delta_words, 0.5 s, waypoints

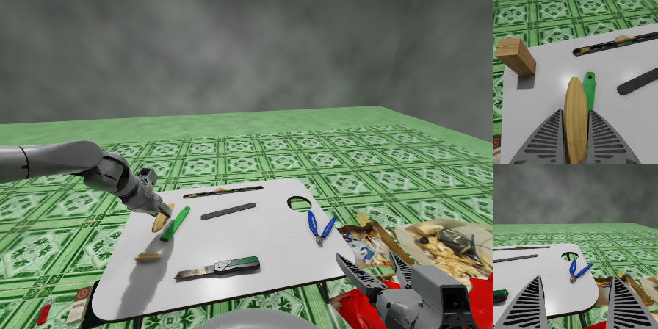R 287 438 305, 0 34 94, 100 -3 1, 119. L -326 552 570, 5 88 47, 100 -1 -8, 45. Base. Camera 634, 0 50 87, 100 0 0

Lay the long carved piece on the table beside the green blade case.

R right 0 close 1 L left 61 up 2 away 15 ccw 3 close 6 B500500500
